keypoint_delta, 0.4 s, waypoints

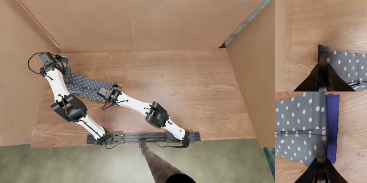R -191 849 255, -24 92 32, 91 33 -25, 12. L -518 743 411, -28 85 43, 95 30 3, 12. Camera 930, -1 94 33, 100 1 0

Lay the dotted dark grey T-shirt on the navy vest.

R493524502525508498504498504 L521482495488492508510499509
